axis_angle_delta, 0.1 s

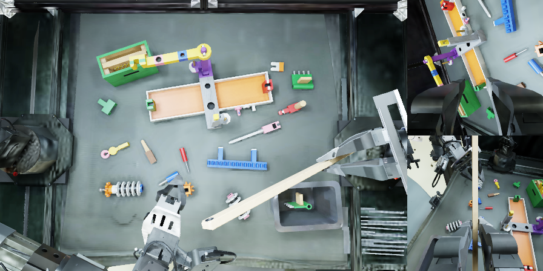R -17 -187 350, -23 75 -63, 96 29 0, 8. L -71 48 207, 65 -27 -71, -66 26 -70, 26. Camera -5 -7 717, 7 1 -100, 1 -100 0

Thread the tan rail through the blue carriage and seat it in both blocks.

right position: 0.2 -3.5 0.7; rotation: 0.15 -0.94 0.31 11.3; gripper: 0.0
left gripper: 2.7
